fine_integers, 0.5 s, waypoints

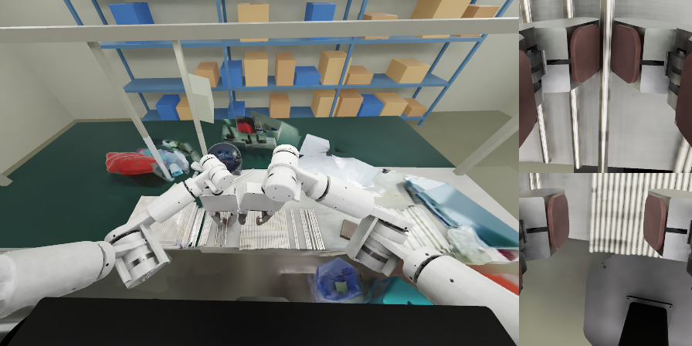R 453 54 160, 11 25 -96, 5 -97 -25, 63. L 517 188 12, 0 0 -100, 4 -100 0, 18. Base. Camera 63 -2 886, 69 2 -73, 2 -100 -1
45283,5362,16021,-28867,-491,-1628,6318,51731,18826,1163,-31408,-671,-22,1840,0,0,0

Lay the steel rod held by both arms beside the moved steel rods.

45289,5355,16019,-28863,-478,-1641,6180,51809,18781,1204,-31449,-722,-38,2925,0,0,0
